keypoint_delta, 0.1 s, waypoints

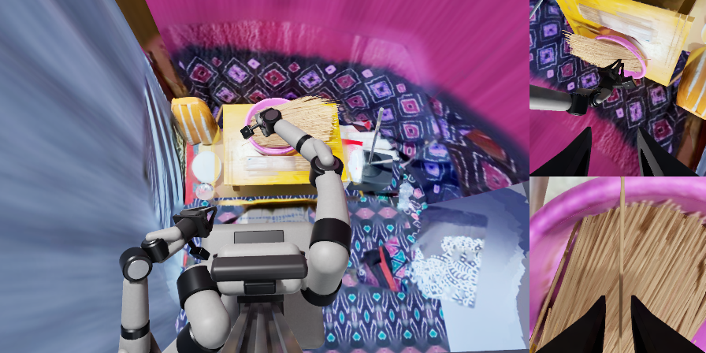R 29 1122 564, 8 99 9, -46 -4 89, 20. L -153 864 176, 45 62 64, -86 50 12, 35. Camera 1196, 1 95 31, 100 -1 0

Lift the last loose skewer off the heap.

R512516505502500498498499506 L501500499494503502502498501
